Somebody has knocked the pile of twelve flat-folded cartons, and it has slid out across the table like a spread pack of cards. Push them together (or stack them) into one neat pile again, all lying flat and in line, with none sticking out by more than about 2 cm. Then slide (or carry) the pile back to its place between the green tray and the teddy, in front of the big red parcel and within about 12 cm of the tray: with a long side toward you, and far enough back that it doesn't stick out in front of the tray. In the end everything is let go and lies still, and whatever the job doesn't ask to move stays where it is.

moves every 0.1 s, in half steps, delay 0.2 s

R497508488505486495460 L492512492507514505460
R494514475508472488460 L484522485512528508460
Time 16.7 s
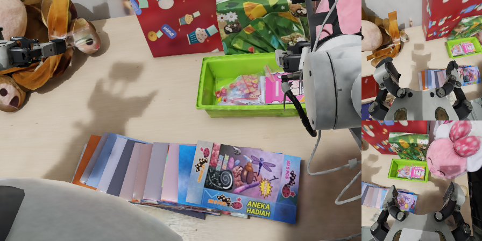C553 R525621365501560580600501498121e561621256 L408609386527557578595497469121e347623293

R498522466507470486460 L473534480512530509460e449484413
R499524467509470488460 L471534480515530511460e452478417
R499528467509470488460 L473538480513530513460
R498530466507472486460e506472427 L473540481513530511460
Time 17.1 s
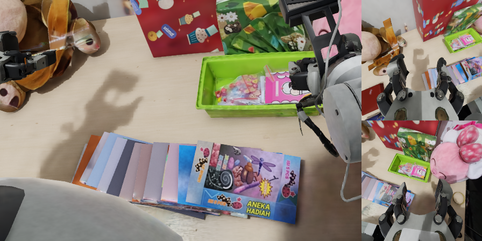C553 R524623361490555583598492518069e562619245 L406612383540550576587506450069e341622282

R499528467507472486460e502474436 L473540481513530511460
R497528470509470486468 L473540481513528511469
R502530471509472486485 L476540483513528511487
R502532471507472486500 L476540483513530511500
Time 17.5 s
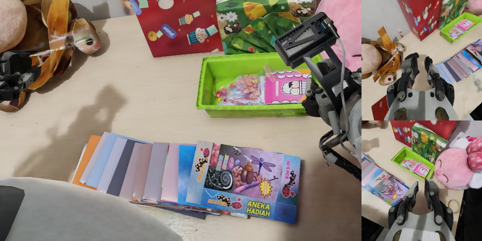C553 R522627355476550583590480539008e562615231 L402619379554545571571520432007e336619269

R502532473509472486500 L476540485515530511500
R503532477509472486500 L478538484515528511500
R501534477509472486500 L480538484514528509500
R501532477511472485500 L482538486514530509500e471468500
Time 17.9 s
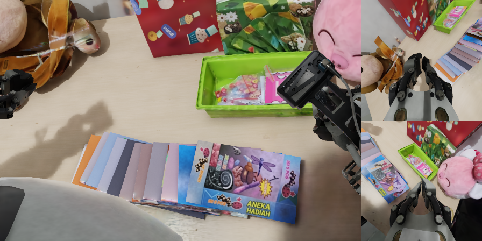C553 R521633349462547580576466556000e561612222 L399626376566542562551535421000e334616263

R501534477509472486500 L483540488515528511500e459452509
R502534481509472486500 L482546484514530515500
R502532483511472485500 L486544483513530513500
R500534482511472483500 L486542485513530511500e460440530
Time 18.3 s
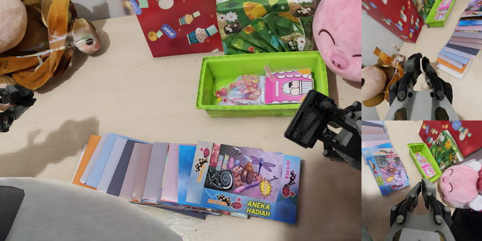C553 R520639345450545574557453567000e560610220 L396632373576541551530549418000e330610264

R498538482509472484500e532458513 L487538489515530511500e456428539
R498538482509472484500e539452520 L486548485514530517500
R498542482508470482500 L489548486516530515500
R498540484508472482500 L489540488517530512500
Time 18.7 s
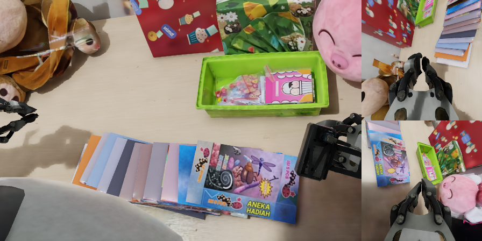C553 R520645342441545567536441572000e564606221 L394640369582542538506560421000e323600269

R499538486508472482500 L490540490516528515500
R499536486510470481500 L490540492516528515500
R499536488510470481500 L492538494516530515500
R500536490508472482500 L492538494516530515500
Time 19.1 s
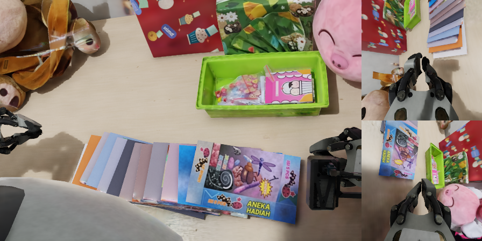C553 R519653339434549557512432573000e570598227 L392649366584547525482569430000e321596277

R500538492508472480500 L495536495518530514500
R502536491510472479500 L495538497518528514500
R503534493510472481500 L497536497517528512500
R501534496510472481500 L497536497517530512500
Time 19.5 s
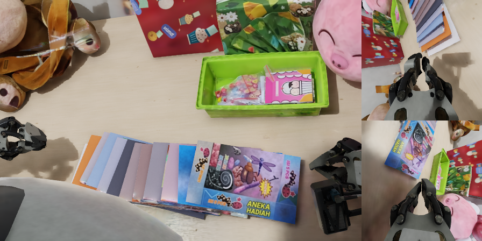C553 R519660336430555546486427567000e574594235 L390658364583555513459574446000e323597283

R500532500510472481500 L498538498516530515500
R498530500510472481500 L500538498516528515500
R498530502510472481500 L502536500516528515500
R498532500510472481500 L502538498516530515500
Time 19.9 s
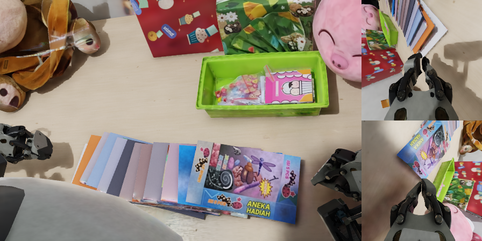C553 R519668334430563534462427557000e574597239 L389666363578563502441574467000e325600289

R498532502510472481500 L502536500516530515500
R498532500508472482500 L500538498516528515500e509496529
R498532502508472482500 L502536500516530515500e507490531
R500530502509474484500 L496534499514528517500
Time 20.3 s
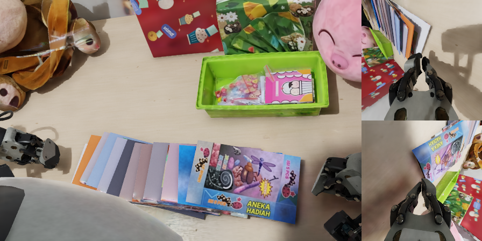C553 R519676333434571524440431541000e573603243 L389674362569572494428569490000e328602293

R498518502504484491500 L500518502509516510500
R498516502504484489500e503496522 L502516500508516508500
R500518502505480485500e506492525 L500518500511522512500e502482526
R502514502505484487500 L504516499509518510500e500476527
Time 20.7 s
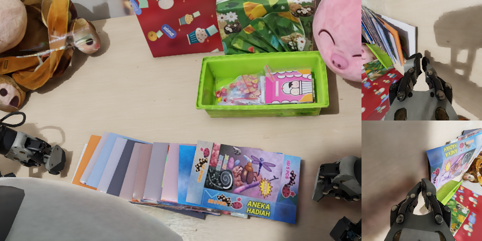C553 R519681333438577517428436527000e571606248 L388680362560579490421561508000e329601298

R500510502503492495500 L498512500504510507500
R498512500 L500510500
R500512500e505488511 L500510502
R500512500e507484513 L500512500e501488512
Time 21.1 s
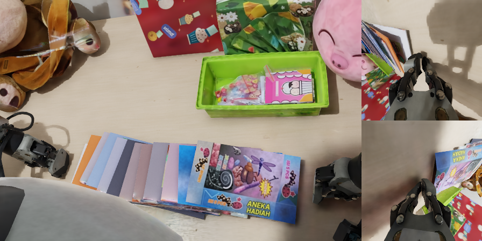C553 R519684334442581514422441519000e572606251 L389683362554583488419556519000e330599302

R505518497 L500516498e499484515
R507518496 L493516495
R507518494 L492516494
R506518492 L492516494
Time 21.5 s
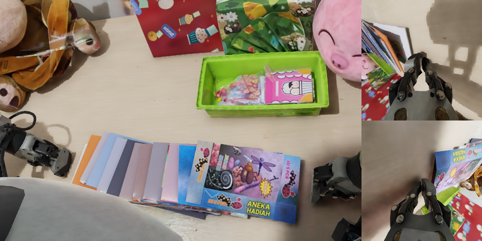C553 R518684335441580514422439517000e572604253 L390684363556582488420557520000e330597303

R506518490 L492516494
R508518490 L492516492
R508518490 L492516492
R506518490 L492516492
R506518490 L492516492
R508518490 L492516492
R508518490 L492516492
R506518490 L492516492
R506518490 L492516492
R508518490 L492516492
R508518490 L492516492
R506504490 L492504492
R508492490 L492492492
R503494493 L496494491
R494496499 L505496495
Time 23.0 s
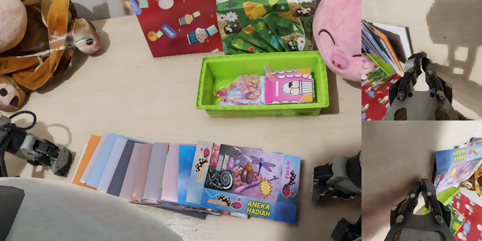C553 R519684334442580514422440518000e572604253 L389684363555583488420556519000e330597304

R486498503e504492509 L511498495e498486509
R484498504e503490514 L515500494e498484511
R480498504 L518500496
R477498507 L523500495
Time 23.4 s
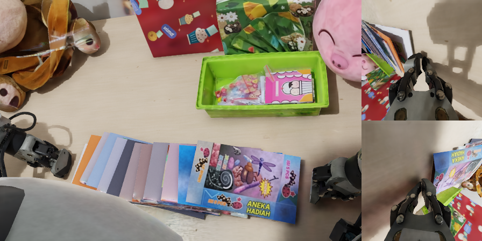C553 R517684334442581513422441519000e573603253 L390683361555583487419556519000e329595304

R467498510 L529498493
R463498510 L529500491
R461498509 L529500491
R461498509e497502521 L527500492e502490510
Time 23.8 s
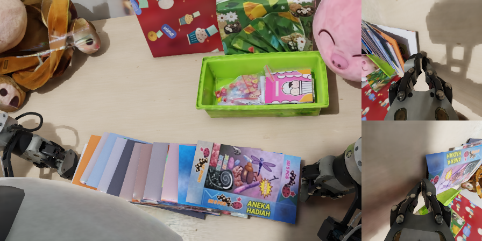C553 R513684335443581513421441519000e572604255 L395683360554583488419556519000e330595305

R459498511e498500525 L528500489e503488512
R461498511 L523498493
R456498512 L517498494
R451498511 L518498496
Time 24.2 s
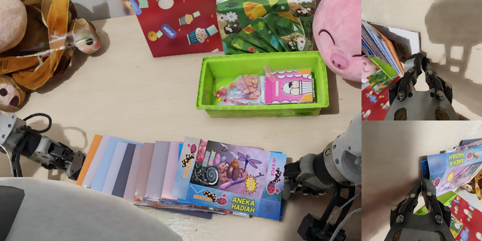C553 R505684337443581513421441519000e571606259 L400683359554583488419556519000e330594306

R449496512 L512500497
R449496512e491504533 L508500498
R450498514e492500535 L504500499
R451498511 L504500499e500488508
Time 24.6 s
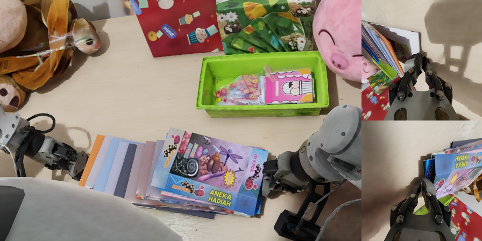C553 R496684340443581514422441519000e568609263 L401683358554583487419556519000e330594307

R449498512 L504500499e500486508
R449498512
R450498514
R452500513e484502538
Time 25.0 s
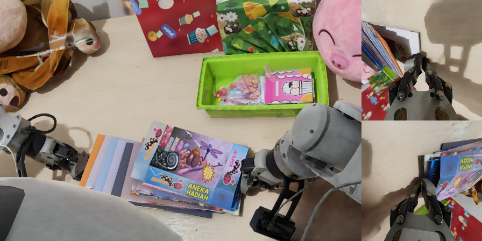C553 R486684342443581513421441519000e566611269 L402683358554583487419556519000e330593308

R450500514e485498540
R452500513
R452500513
R451500511
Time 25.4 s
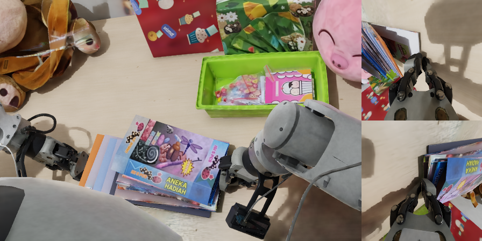C553 R477684345443581514421441519000e562613276 L402683358554583487419556519000e330592308

R449500512 Le499488506
R449498512e475502536 Le500486508
R452498513e478498538
R458500512
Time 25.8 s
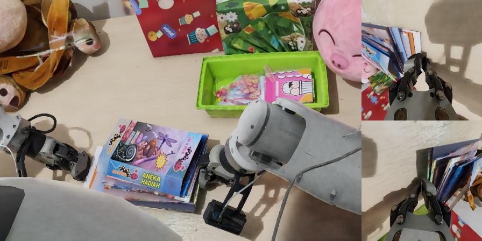C553 R467684347442581513422441519000e557616281 L402683358554583487419556519000e330592308

R471500509
R477500505
R479500507
R477498505
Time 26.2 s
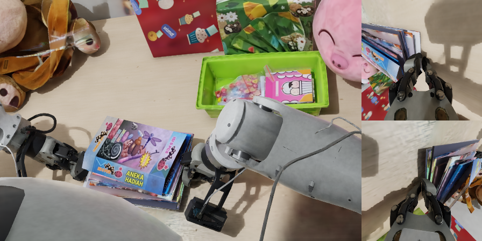C553 R459684349442581513422441519000e553617287 L402683358554583487419556519000e330591309

R486500503e495492515
R488500503e497490515
R491500504
R487498505
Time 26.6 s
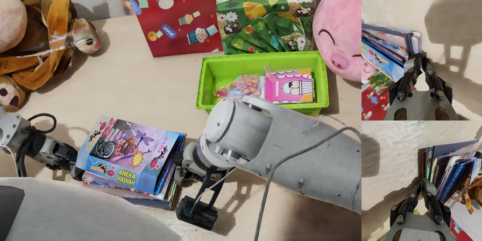C553 R456684350442581513422441519000e550617289 L402683358554583487419556519000e330591309

R486498503
R484498504 Le499490506
R484498504 Le500488508
R490498500
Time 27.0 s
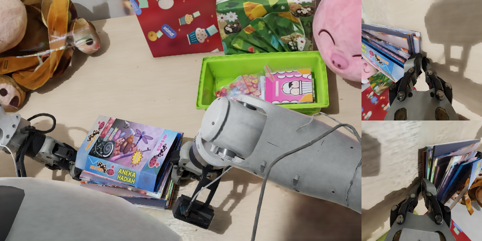C553 R454684351443581514421441519000e549617291 L402683358554583487419556519000e330590309

R494498499
R496498499
R496498499
R496498499
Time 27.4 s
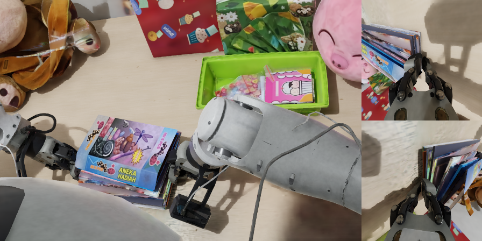C553 R453684351443581514421441519000e548617291 L402683358554583487419556519000e331589310

R496498499
hold
hold
hold
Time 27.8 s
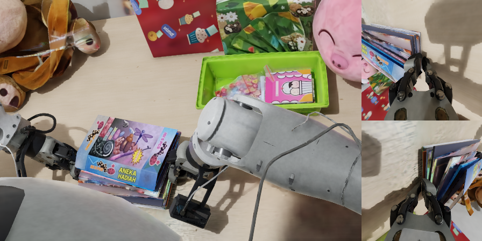C553 R453684351443581514421441519000e548617291 L402683358554583487419556519000e331589310

R507496496496512491500 L492496502
R519496494490522482500 L483490506
R527490482491528486500 L469482515
R535488472493532487500 L459476526
R534490449491534490500e545448506 L460470540501498506500
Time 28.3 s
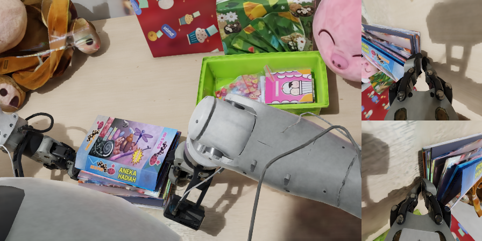C553 R455683350451586516420449530000e548617291 L400682359555583487420556519000e330588310

R542490439494534485500 L462468548501498512500
R531494456497520488500 L477478534502498510500
R515494447496520493500 L486478536500498510500
R507492439496532493500e502522473 L484474545499500515500
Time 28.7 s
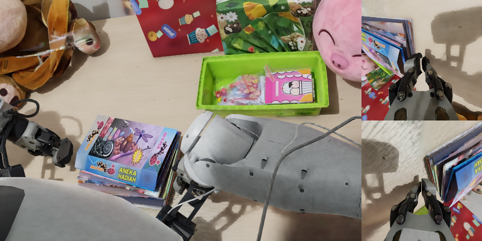C553 R460681341461589521426455550000e553613290 L393676365551585487417553519000e330586311

R498496453495518497500 L492478539502500510500
R484498458498518498500 L497478540500498510500
R477496452500532498500 L497476548499498515500
R475498452496518501500e485504514 L503478540502500508500
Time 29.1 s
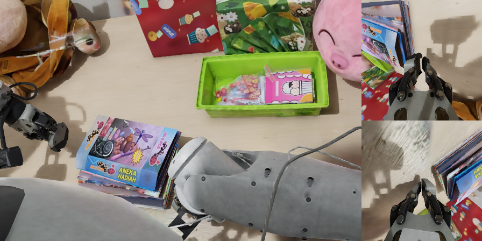C553 R461680331469591526434460563000e553616287 L391672372544589487413546519000e333585315

R466500467496518501500e477498532 L509482539500500508500e526480535
R460498476502530498500 L511482547499498515500e539476546
R465500473498518502500 L508482537501500512500
R458504479497518505500 L516486533500500510500
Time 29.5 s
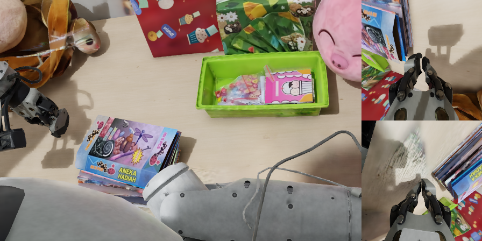C553 R455679324474592531448460576000e548620288 L393668380538592486410540518000e338584321

R444506490499532504500e437528519 L524490542499498515500
R456504487499518504500e454512523 L526488531500500510500
R459506499499516504500 L529494526500500510500e542478533
R445508512500530508500 L535500529499498515500e559474542
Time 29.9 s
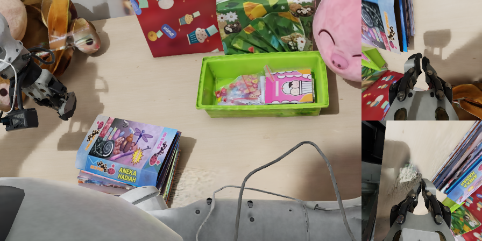C553 R445679320476591533463460584000e536626290 L397665388531594486407533519000e346581328

R458506505499520506500 L528496524501500512500
R463508510497518507500e462502515 L531502518501500512500
R450510524498530511500e449502518 L541510517500498516500
R445510529499532515500 L562514511498500517500
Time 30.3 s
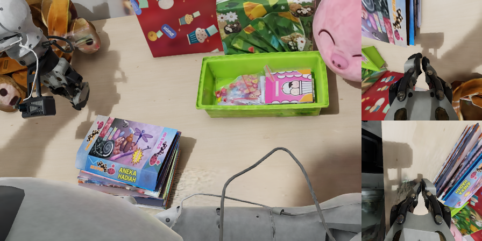C553 R435680320477590536479459589000e526630292 L404665392523596486405526518000e356578335

R454512525497532515500 L559518505500500516500e576492526
R467512526497532515500 L554526496500500516500e570494521
R472512523497530515500 L544526496500500518500
R487510515498518509500e491498504 L528518496500498510500
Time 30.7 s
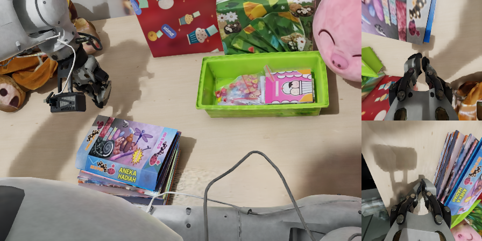C553 R425681325476588540504460591000e517631293 L416669393513598485403516518000e369579340

R494508510496516511500e499496506 L519520492498498511500
R497506513498520511500 L516524490499498513500
R499508513496518509500 L524524486498500511500
R500506508497510507500 L508514492499500506500
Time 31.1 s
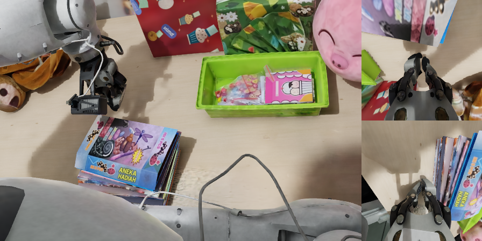C553 R421682328474587542522463590000e514632292 L423672393505599485402507517000e378579342

R503506505 L503514493499500504500e517496502
R507510503 L503516493499498506500e519496502
R507510505e505490513 L502512498502500508500
R507510505e504488518 L503510497
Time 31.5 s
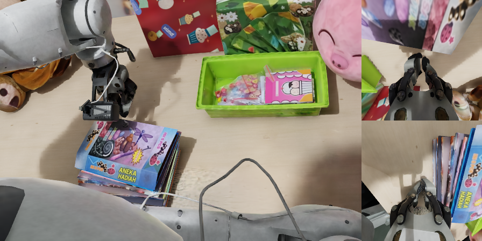C553 R420683328473586542529466589000e514633291 L426676390501599484402504517000e383581342

R508506506 L502508498501500504500
R505508505 L499512496
R505510503 L499514496
R505512503 L497514495
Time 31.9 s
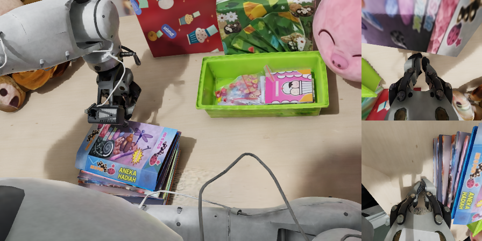C553 R420684328473586542530466589000e514632293 L427678390498599485402501518000e385581342

R505508503e503492512 L497510497
R507506503e503490512 L497504497
R507506503 L498502498
R507506503
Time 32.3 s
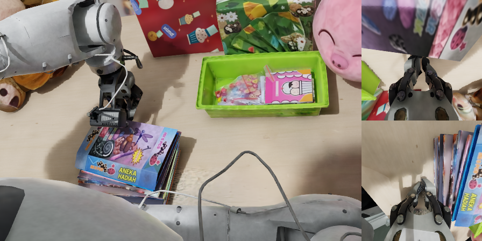C553 R420685329473586542530466589000e515631293 L427679389498599485402501518000e386582342

R507506503 L496502501
R507506503 L496502501
R507504503
R504504501
R504504501
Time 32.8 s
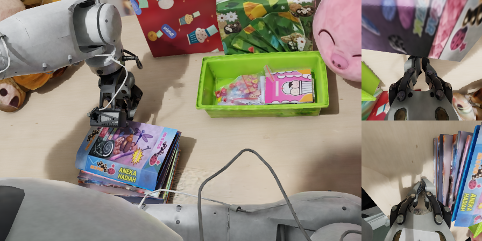C553 R420685329472586543530465589000e515631294 L427680389498599485402500518000e386582342

R504504501
R504504501
R504504501
R504504501
R504504501
R504504501
R504504501
R504500501 L500500500502500500500
R504496501 L500500500504500499500
R505496505502500498500 L500498500506500499500
R502498508 L500496502508500498500
R501498514506502499500e498486517 L502498502508500498500
R501498520508504500500e498484519 L502498502506500499500
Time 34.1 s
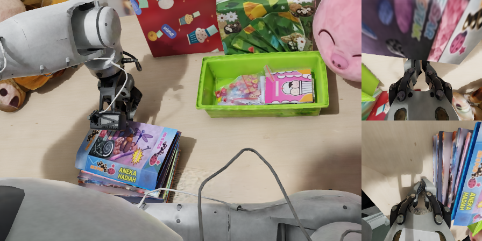C553 R421685329474586543529465589000e515630295 L426680389498599488401500517000e384582342

R501496522508502498500 L502498502506500499500
R501496522506502499500 L500498502508500498500
R501498522508502500500
R501498524508502500500
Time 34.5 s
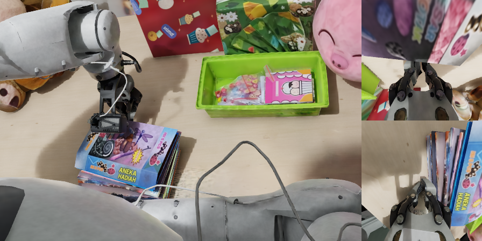C553 R422685333476585547531461587000e515628297 L426680389498600492401500517000e381581342

R501498522506502499500 L502496502
R501498524508504498500e495486515 L502496502
R501498524508504500500e498486517
R504496526508502498500
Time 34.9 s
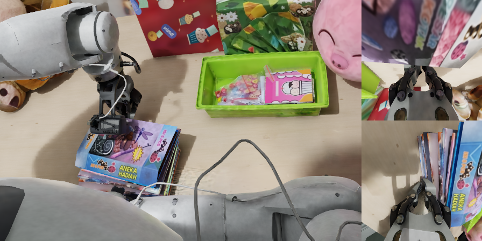C553 R422684337477582552532456584000e514627298 L427680389499600493401500517000e380580342

R504498526508502498500
R501498524508502500500
R501498514
R501498512504502499500
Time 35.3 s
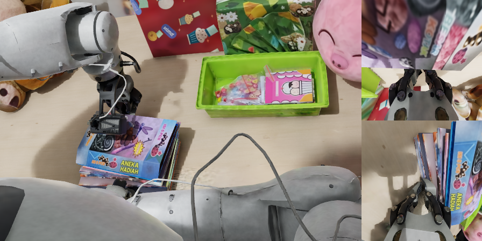C553 R423684342479580557533451581000e514626300 L427680389499600493401500517000e380580342

R501498514
R502498516504502499500
R501498512e496488511
R501498512504502501500e497488513
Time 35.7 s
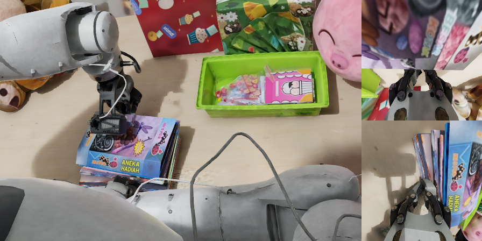C553 R424684345480578559534449579000e513625301 L427680389499600493401500517000e380580342

R502496516506502499500
R501498512
R500498508
R499498504
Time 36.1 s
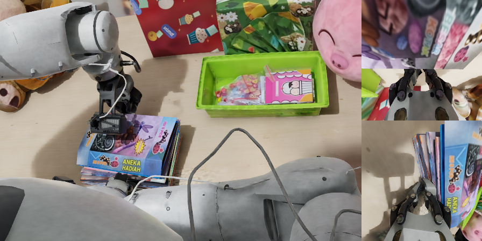C553 R424684347481577561534447578000e513624302 L427679389499600494401500517000e380580342

R501498504
R501498504
R499498504
R499498504
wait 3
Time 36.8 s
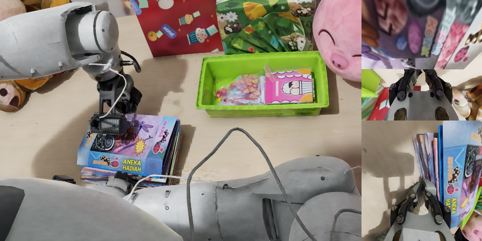C553 R424684347481577561534447577000e513624302 L427679389499600494401500517000e380580342

R500498502
R501500504
R501500506
R502500508
R503500512 L502500508
R503500514 L504498518
R506500515 L506486527
R504500516e505488511 L506474536504500499500
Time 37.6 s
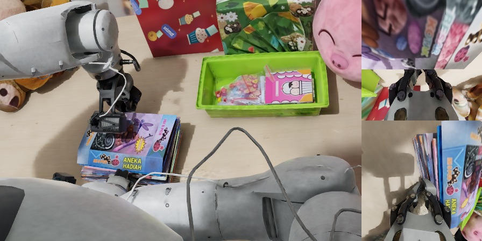C553 R424684349481577561535447577000e513623303 L427679391499600494401500517000e381580342

R504500520498498500500e505486513 L503452540508500498500
R505498521 L503434538508500498500
R503500514 L502450528506500499500
R503500512 L495450515506500499500
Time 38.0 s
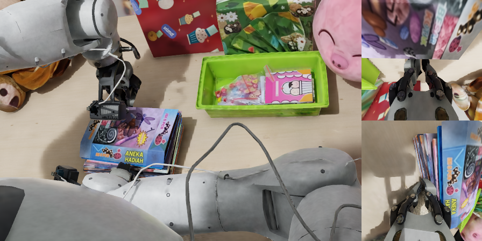C553 R425684353480577561534447578000e513621304 L427674396499600495401500517000e383578342

R501500512 L484438510
R503500514 L483428514506500499500
R504500516498498500500 L474436502506500499500
R504500516 L460440487
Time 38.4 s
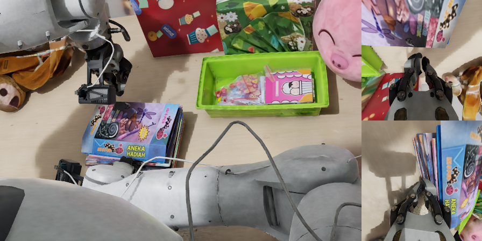C553 R426684356480577561534447578000e514621305 L425663398500600497401500517000e379572342

R504500516 L456446485
R501500514 L452458480
R502500516498498500500 L447466473
R503500514 L445472474
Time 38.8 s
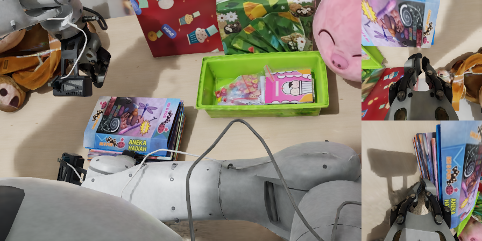C553 R427684359480577560534448578000e514620305 L418652395500600499401500517000e368564340

R504500516 L446478471
R504500516 L441484466e441472466
R503500514498498500500 L441488468e445472465
R502500516 L441490468
